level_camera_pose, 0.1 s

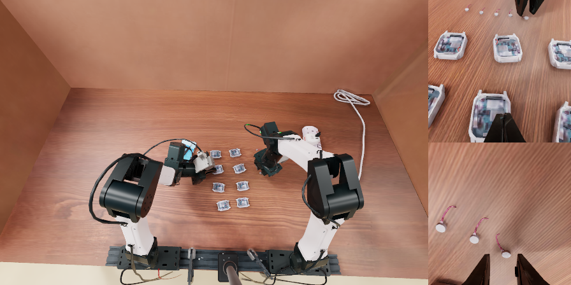R 212 835 322, -9 100 -3, 52 2 -85, 20. L 9 821 317, 85 49 19, 23 -2 -97, 0. Camera 859, 2 88 47, 100 -2 0
R553709331491600497552502415020 L502705329585549519523498403000

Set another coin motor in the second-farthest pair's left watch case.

R552708331490599497552503415021 L502704329586548519522499403000
